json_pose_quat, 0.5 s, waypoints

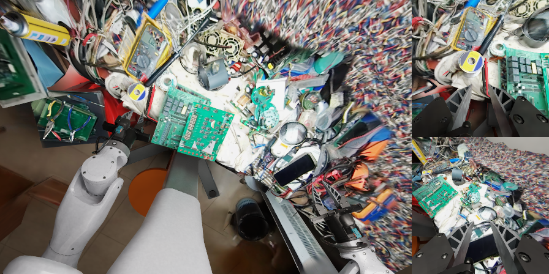R 258 -362 232, 48 47 -74, 70 -71 0, 30. L 192 240 81, 49 7 -87, 13 -99 -1, 30. Camera 414 100 770, -27 -15 -95, 42 -91 2
{"right": {"position": [0.258, -0.362, 0.232], "rotation": [0.137, -0.863, -0.355, -0.333], "gripper": 0.030}, "left": {"position": [0.192, 0.240, 0.081], "rotation": [0.021, -0.965, -0.060, -0.255], "gripper": 0.030}}

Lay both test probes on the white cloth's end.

{"left": {"position": [0.203, 0.228, 0.062], "rotation": [0.016, -0.964, -0.062, -0.256]}}
